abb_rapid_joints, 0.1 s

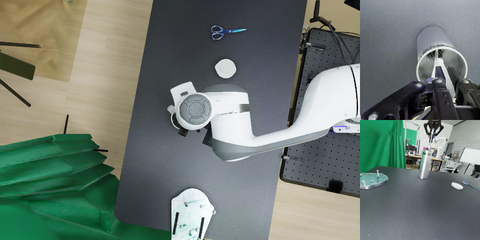R joints 8 18 9 -96 -4 115 30, 628 177 297, 0 0 -100, 23 97 0, 12. Camera 647 236 1257, 1 -5 -100, -98 -21 0
MoveAbsJ [7.9,18.1,9.0,-96.0,-3.7,115.1,29.5], vmax, fine, tool0;
g_MoveTo 12.1;

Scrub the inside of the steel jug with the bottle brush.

MoveAbsJ [8.0,18.8,8.8,-97.6,-4.1,117.6,29.7], vmax, fine, tool0;
g_MoveTo 0.1;
